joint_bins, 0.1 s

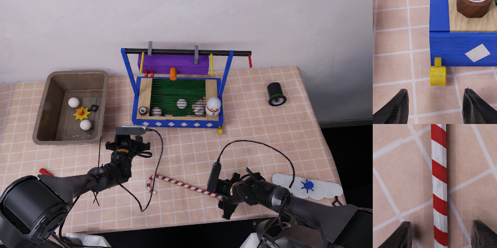R joints 38 75 -16 10 27 -38, 121 -179 18, 6 16 -99, 92 -40 -1, 42. L joints -41 103 -37 -58 -31 28, 353 122 55, 77 -7 -64, -9 -100 0, 42. Camera 4 -29 856, 43 -5 -90, -8 -100 2

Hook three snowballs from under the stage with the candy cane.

128 128 128 128 128 128 106 128 128 128 128 128 128 107
